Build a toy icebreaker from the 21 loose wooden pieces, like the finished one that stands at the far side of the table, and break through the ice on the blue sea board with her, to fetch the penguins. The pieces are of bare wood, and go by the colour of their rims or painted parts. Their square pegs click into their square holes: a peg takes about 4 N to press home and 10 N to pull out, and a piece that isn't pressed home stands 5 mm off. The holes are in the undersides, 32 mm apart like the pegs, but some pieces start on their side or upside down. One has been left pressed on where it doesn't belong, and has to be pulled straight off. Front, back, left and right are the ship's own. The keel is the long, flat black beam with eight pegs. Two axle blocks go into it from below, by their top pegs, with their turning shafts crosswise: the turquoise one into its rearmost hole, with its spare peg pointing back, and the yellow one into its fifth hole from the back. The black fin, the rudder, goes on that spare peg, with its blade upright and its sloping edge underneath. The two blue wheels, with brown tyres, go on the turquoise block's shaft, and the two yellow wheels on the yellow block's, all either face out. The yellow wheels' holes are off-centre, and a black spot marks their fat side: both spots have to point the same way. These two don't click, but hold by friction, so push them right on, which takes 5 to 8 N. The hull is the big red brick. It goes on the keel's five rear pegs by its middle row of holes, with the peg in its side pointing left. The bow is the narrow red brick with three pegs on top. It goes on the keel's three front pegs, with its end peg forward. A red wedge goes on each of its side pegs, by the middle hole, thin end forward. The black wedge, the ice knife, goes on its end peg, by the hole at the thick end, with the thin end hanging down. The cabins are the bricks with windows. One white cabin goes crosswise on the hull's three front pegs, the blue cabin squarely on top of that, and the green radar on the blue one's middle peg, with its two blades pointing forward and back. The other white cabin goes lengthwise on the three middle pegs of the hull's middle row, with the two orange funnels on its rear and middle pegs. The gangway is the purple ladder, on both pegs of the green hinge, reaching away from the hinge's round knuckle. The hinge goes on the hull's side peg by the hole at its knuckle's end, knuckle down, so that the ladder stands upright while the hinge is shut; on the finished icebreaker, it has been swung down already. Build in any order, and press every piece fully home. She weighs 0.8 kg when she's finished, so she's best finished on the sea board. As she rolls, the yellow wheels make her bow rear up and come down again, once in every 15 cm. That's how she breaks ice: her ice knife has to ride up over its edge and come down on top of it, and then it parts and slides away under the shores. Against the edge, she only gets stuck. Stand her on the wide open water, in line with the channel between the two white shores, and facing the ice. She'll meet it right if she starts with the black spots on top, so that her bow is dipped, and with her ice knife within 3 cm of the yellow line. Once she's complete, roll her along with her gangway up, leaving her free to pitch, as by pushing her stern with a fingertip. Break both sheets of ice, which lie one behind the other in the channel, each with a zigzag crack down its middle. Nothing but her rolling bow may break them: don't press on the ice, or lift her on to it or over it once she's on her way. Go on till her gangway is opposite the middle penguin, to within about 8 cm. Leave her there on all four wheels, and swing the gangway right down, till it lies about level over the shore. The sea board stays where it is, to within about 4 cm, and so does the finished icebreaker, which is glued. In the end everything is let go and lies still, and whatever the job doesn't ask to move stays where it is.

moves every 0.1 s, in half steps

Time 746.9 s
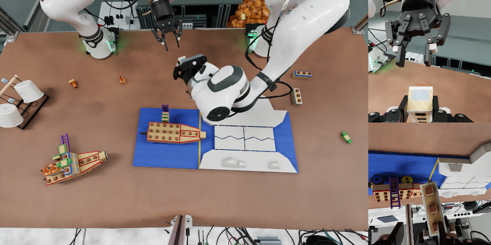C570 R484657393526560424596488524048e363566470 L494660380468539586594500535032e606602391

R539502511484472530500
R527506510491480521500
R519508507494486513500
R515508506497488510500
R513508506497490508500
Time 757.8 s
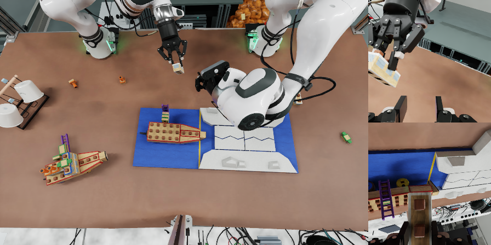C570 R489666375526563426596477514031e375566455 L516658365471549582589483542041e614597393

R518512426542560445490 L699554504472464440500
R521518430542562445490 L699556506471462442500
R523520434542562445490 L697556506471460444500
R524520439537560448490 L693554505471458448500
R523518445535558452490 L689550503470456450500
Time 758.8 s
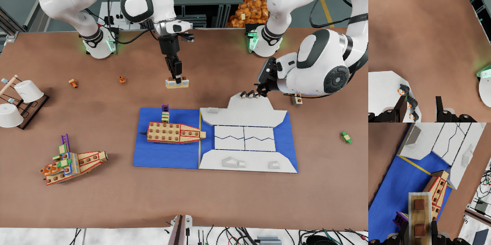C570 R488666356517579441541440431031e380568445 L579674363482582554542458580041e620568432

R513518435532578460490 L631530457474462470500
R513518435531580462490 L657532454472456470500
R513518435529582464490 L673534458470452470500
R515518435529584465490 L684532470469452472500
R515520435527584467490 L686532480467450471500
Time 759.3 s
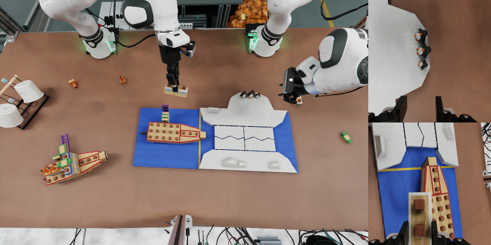C570 R487665347510586451481453414031e384571438 L610683355488593534509466594041e621566440

R515520435526586469490 L686530496467450473500
R515522435524586471490 L685528508465450475500
R515522435524586473490 L679526522465450477500
R515522435522588473490 L673524531464450479500
R515526435521588477490 L651520536468454482500
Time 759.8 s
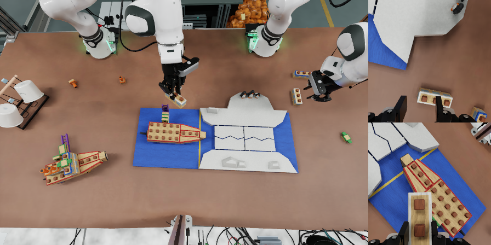C570 R486666337503592460430473433031e389575430 L644691355494599513475486596041e620565448

R514530437519588478490 L628516539472458484500
R515550433517586480490 L593508532478468487500
R515568429517586482490 L565502525481476491500
R514602423516582484490 L537494513487486494500
R513628419514578486490 L520488505491492495500
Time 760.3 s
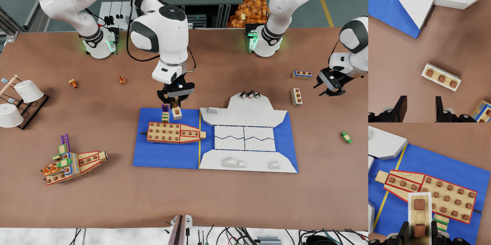C570 R486673328497595469403489476031e395583421 L659695361499600503459497591041e619564452

R512636425511564489490 L510486499492496497500
R511632435509552493490 L508486499494496497500
R513604449506536497490 L508486499494496497500
R513578459504526497490 L508486499494498497500
R514548472502516498490 L508488501
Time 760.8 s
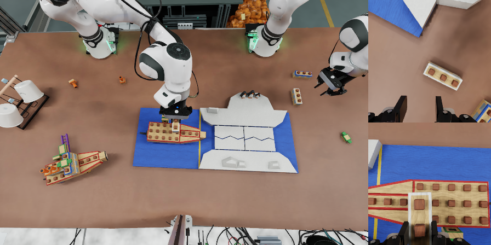C570 R486691319493596474400494502031e402594412 L660694360500600501457499590041e619564453

R511530479500512498490 L506492503
R508520485500508500490 L502496502
R506518489502506500490
R504520488 L496502497
R502522488502506500490 L496502497
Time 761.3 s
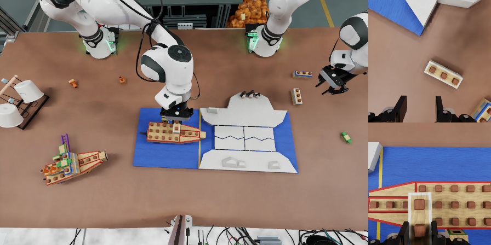C570 R487691318494596474400495504031e403595411 L660693361501600500457500590041e618564455

R502522488
R501518492
R501510494
hold
R498496500
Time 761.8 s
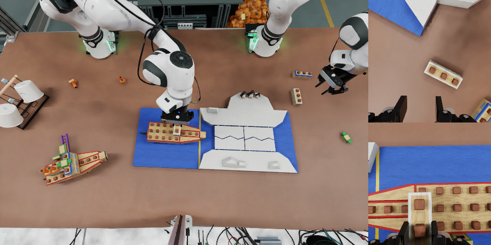C570 R487695317493597475400494506031e405598409 L660693361501600500457500590041e618564455

R498494502
R497496504
R497498504
R497498504
R497498504
R497498504
R497498504
R497498504
R497502496
R496508485
R495518475
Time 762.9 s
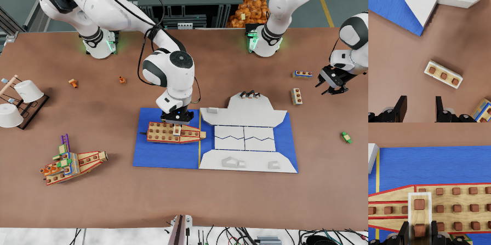C570 R487694317493597475400494506031e405598409 L660693361501600500458500591041e618564455

R497528465
R498534467
R504536470
R507528477
R511518479
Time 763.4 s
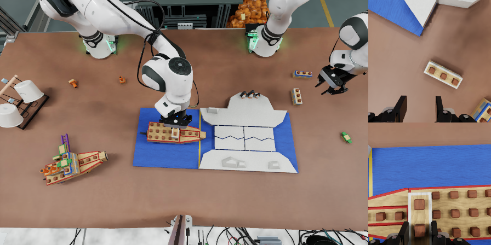C570 R485698315492597477401493508031e405600407 L660693361500600500458500591041e618564455

R511510479496496497490
R511508479496496497490
R511508479496496497490 L503498496
R511508481496496497490 L503498496
R511508481 L503498496
R506508485
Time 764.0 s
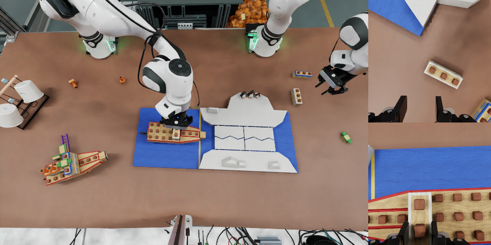C570 R486699313493597476400495507031e405601407 L660693361500600500458500591041e618564455

R504504488
R501502494
hold
R500496502
R500496502
R498496502
R497498504
R497498504
R497498504
R497498504
R497498504
R496498501
R496502501
R496506501
R496508503
R496512503
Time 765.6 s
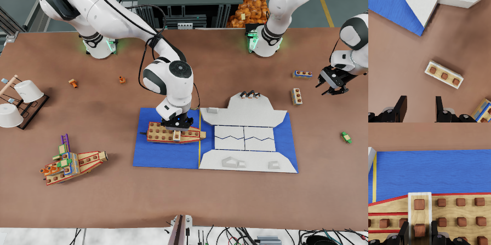C570 R487700312493597475400495506031e406603406 L660693360500600500457500591041e618564455

R496518503
R496522501
R498520502
R498522500
R500524502
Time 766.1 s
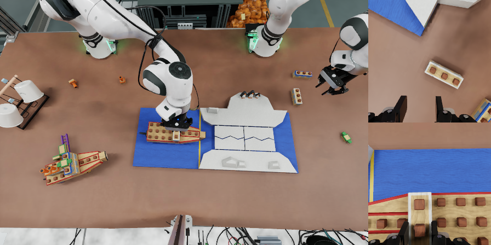C570 R486701312493597475400494506031e406603406 L660693360500600500457500591041e618564455

R500522500
R502518500
R502516502
R502516502
R502516502
R502516502
R502516502
R500516502
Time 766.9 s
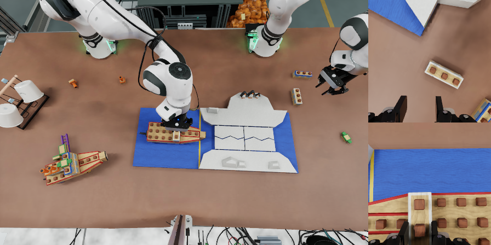C570 R487702312493597475400495505031e406603406 L660693360500600500457500591041e618564455

R500516502
R498516502
R498514502
R498514502
R498516502
R496526501
R496536501
R496546501
R494554503
R494554503
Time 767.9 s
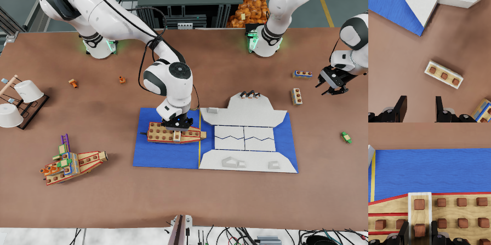C570 R487703312494596474400495505031e406603406 L660693361500600500457500591041e618564455

R492550503
R494538503
R492532503
R492516503506502501490
R494500503506502501490
R494500503506502501514
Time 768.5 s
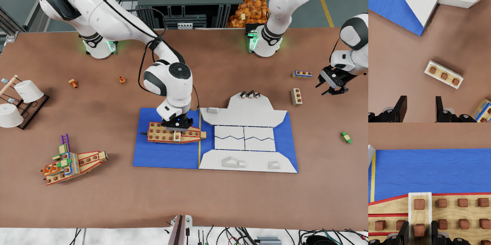C570 R487703312494596473400496505031e406603406 L660693361500600500457500591041e618564455

R494500503506502501509
R494500503506502501509
R494500503506502501505
R496494503
R500488502
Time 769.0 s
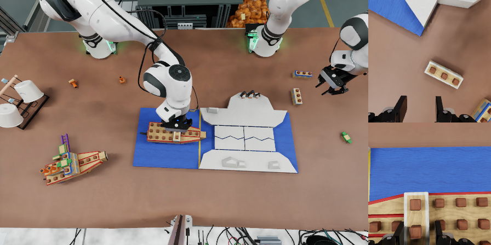C570 R486705312493596475400494506040e406603406 L660693360500600500458500591041e618564455

R504488503
R506490503
R505494505
R503498504
hold
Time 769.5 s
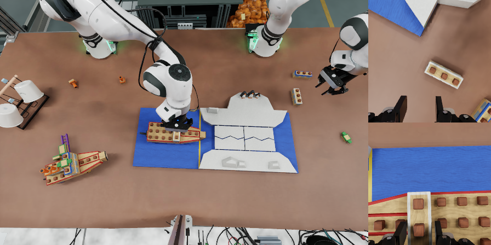C570 R486703312494597476400495506040e406603406 L660693360500600500458500591041e618564455

hold
hold
hold
hold
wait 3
R499484504 L498504502502492500517
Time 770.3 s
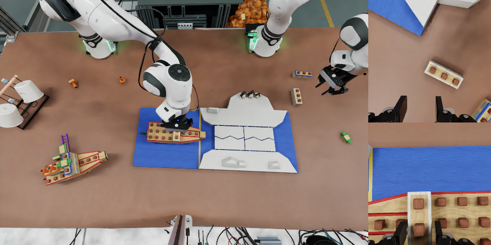C570 R486703312494597476400495506040e406603406 L660693361500600500457500591041e618564454

R501470508 L497508504504484501517
R500438518 L493518505508464499515
R499408526 L491528505512448498500
R474386543 L491540507517430494500
R450374558502500500500 L491552507519420492500
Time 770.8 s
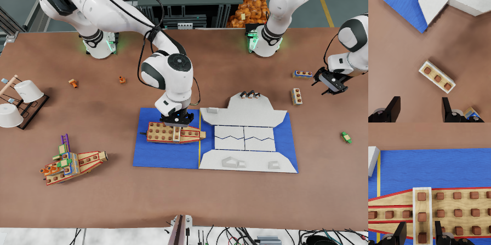C570 R487692315494597476400496506040e403597409 L658695363501600506435496576057e619565453

R415382579506500501500 L493558505521414491500
R389394594508500501500 L492562503521412491500
R362420611510500499500 L494562501522414489500
R346444625512500498500 L494560501520416487500
R337468634514500498500 L494554499518426486500
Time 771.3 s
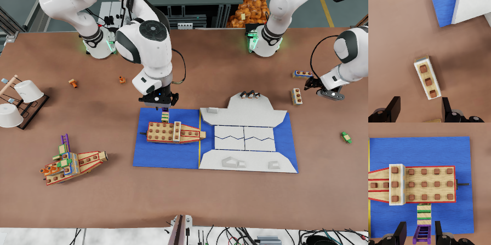C570 R470674331495599484400496505040e389579423 L656704366501598519405495530057e624566444

R335482635515502496500 L494548499516436486500
R337496634513502494500 L496538497512452487500
R341502630511502493500 L498530498509464491500
R346520625509502493500 L499522496507478495500
R351534619509502493500 L499516496504488497500
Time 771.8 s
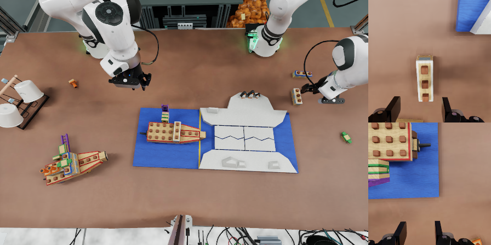C570 R445673353496600496400497504040e374567442 L656708366500597525400499505057e629567438

R365560603505502493500 L501512494503494496500
R379578591503502492500 L501512496
R404586568499502494500 L501512496
R426586553499504496500 L501512496
R449566534497504496500 L499512496
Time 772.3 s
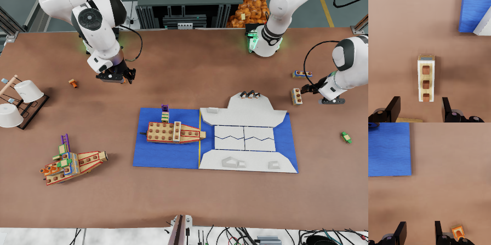C570 R424689371498600503400497504040e366565456 L656709367501597526400500502057e629567437

R467548520497502496500 L499510496
R481522506495502495500 L497506496
R488506496495502495500 L499502496
R493496493495502495500
R495494491495502495500
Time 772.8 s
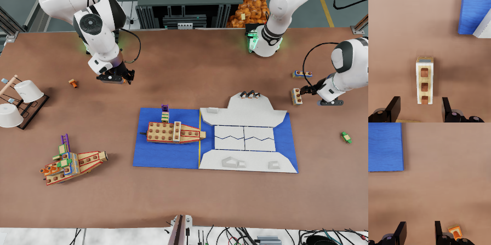C570 R421694373497600503400497504040e365565456 L655710366501596527400500502057e630568436

R495494491495502495500
R495494491495502495500
R495494495495502495500
R496496499
R498496502
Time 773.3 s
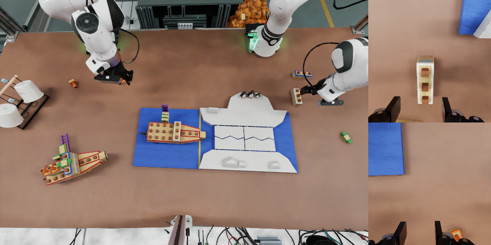C570 R420693372500600501400500505040e365565457 L656710366501596527400501502057e630568436

R501498504
R504500503
R504502501
R504502501
hold
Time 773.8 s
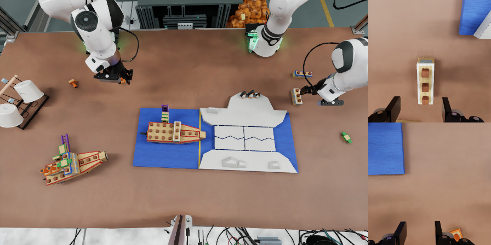C570 R420693373500600500400500505040e364565458 L656710366501596526400501502057e630568436

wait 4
L499516506
L499532510
L496554516
L493568519
L492572517
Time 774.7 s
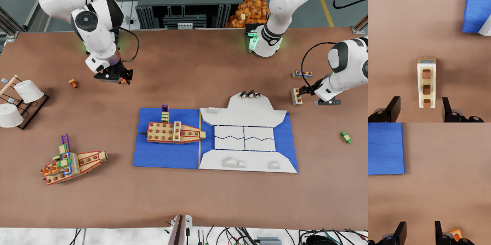C570 R420693373500600500400500505040e364565458 L656714367503597525400502503057e631568435

L492568513
L493560509
L493552505
L493544505
L494536503
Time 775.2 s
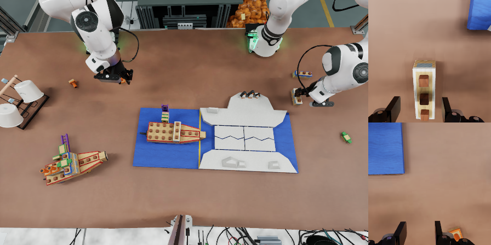C570 R420693373500600500400500505040e364565458 L656722369502597525400501504057e635570431

L494532503
L495532505
R503498496 L495534505
L493536507
L493532505
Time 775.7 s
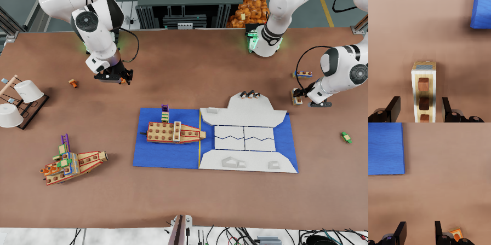C570 R420693372500600500400500505040e364565458 L656725370502597525400501504057e636571429

L494526503
L494520501
L494516499
L494514499
L494514499
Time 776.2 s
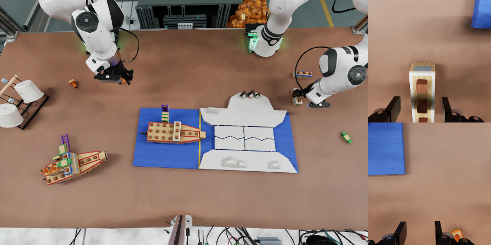C570 R421693372500600500400500505040e364565457 L656727371502597526400501503057e637572428

L496512499
L498508498
hold
L503498496
L503496494
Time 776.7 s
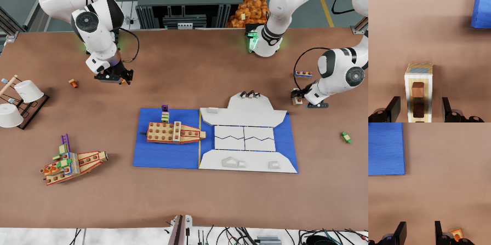C570 R421693372500600500400500505040e364565457 L655729371501597526400501502057e638572427

L503496496
L502496498
hold
hold
hold
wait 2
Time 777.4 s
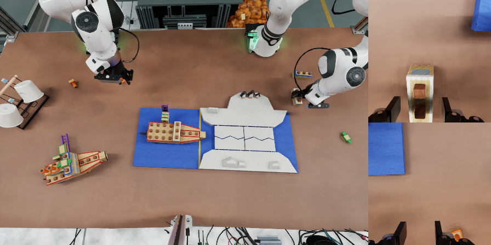C570 R421693372500600500400500505040e364565457 L655729370501597526400501502057e638572427

L502498502502500502460
L502498502502500502460
L500498502502500502460
L500498502502500502461
L498498502502500502468
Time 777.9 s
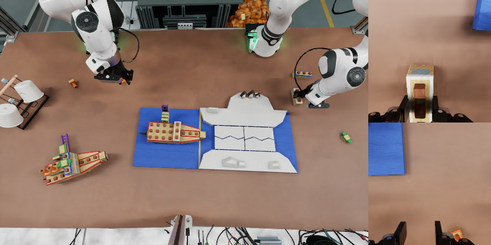C570 R421693372500600500400500505040e364565457 L655728370501596526400501502031e638572427

L498500500500500502468
L498500500500500502468
hold
hold
hold
hold
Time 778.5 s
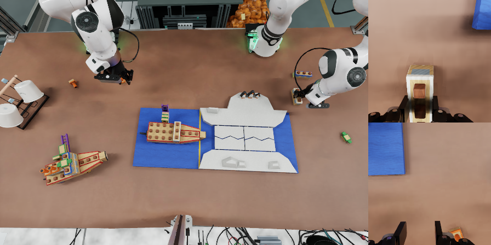C570 R421693372500600500400500505040e364565457 L655728371501596527400500502031e638572427

hold
hold
hold
hold
L498482498
L498466498
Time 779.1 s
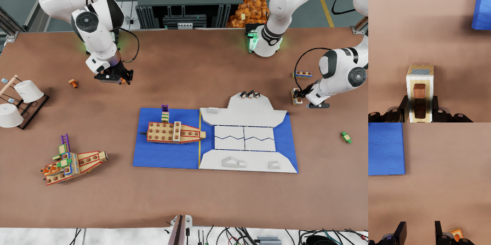C570 R421693372500600500400500505040e364565457 L655728370500596527400499502031e638572427

L481428487
L466392479498496498490
L434358465497492494490
L409338454497490492490
L391332453495488491490
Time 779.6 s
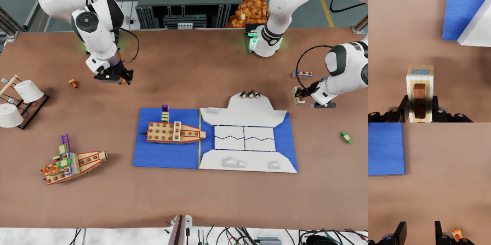C570 R421693372500600500400500505040e364565457 L648714365496596527400497498031e631569433

L383336456495486491490
L384350464495482491490
L389364471497480492490
L375382469497472492490
L361394467497466492490
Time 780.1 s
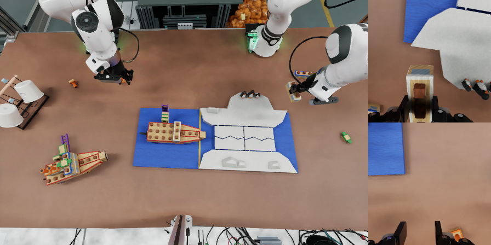C570 R421693372500600500400500505040e364565457 L622685355495597524401498487031e619565445

L342418461497458494490
L330434459495452493490
L326458459497448494490
L322474456497444496490
L319490452498442498490
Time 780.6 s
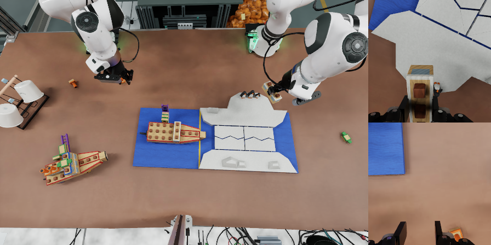C570 R420693372500600500400500505040e364565457 L589674348491598519409499460031e615566445

L316500443498440500490
L313508435500440502490
L311510433499440504490
L309510432501440504490
L310510430502440502490
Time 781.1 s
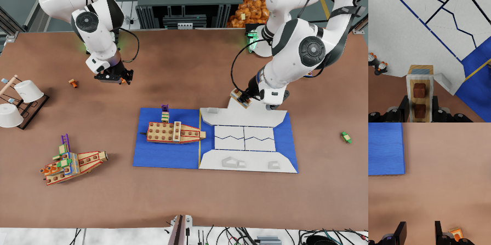C570 R420693372500600501400500505040e364565457 L555674340483597514429498430031e615569433

L312510429502442502490
L310510428502442502490
L308510426502442502490
L308510426502442502490
L308518424504444503490
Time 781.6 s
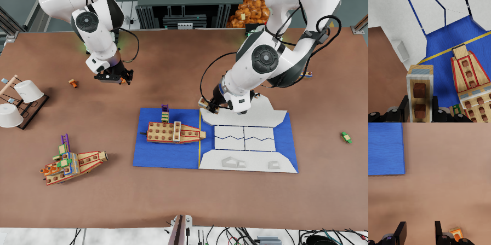C570 R420693372500600501400500505040e364565457 L520674331476597510458498409031e609578415

L308526424503446504490
L311544422501450504490
L315558423502456502490
L322572424500462502490
L328580425500466502490
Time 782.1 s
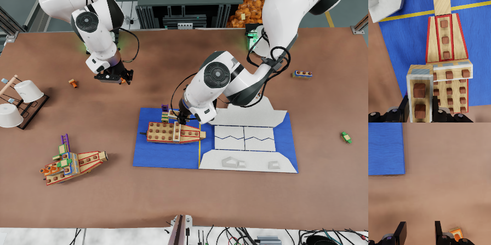C570 R420693372500600501400500505040e364565457 L488681322470595506483501402031e593596401

L352580432498474500490
L373574439498478500490
L408556449496482497490
L431536457496486497490
L460516466494488497490
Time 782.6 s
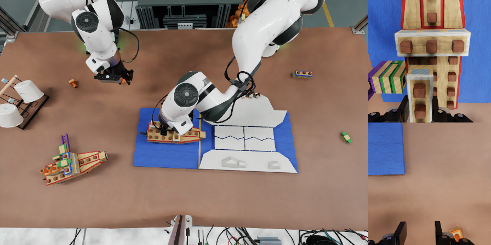C570 R420693372500600501400500505040e364565457 L468694316468595506491503400031e577620396

L477502473494490497490
L488494480493492495490
L496492485495492493490
L495492489493494493490
L493496491493494493490
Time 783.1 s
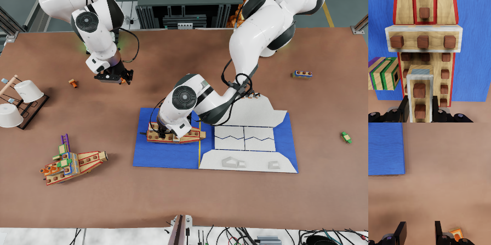C570 R420693372500600500400500505040e364565457 L467694313468595504493502400031e574626396

L493500495495494495490
L494502499
L498504498
L503502496
L504500497
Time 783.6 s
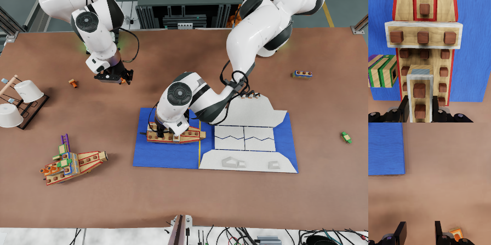C570 R420693372500600500400500505040e364565457 L466694313470595502496501400031e572627397

hold
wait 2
L518504500500502502490
L533508498499502504490
L536518499
L537522509
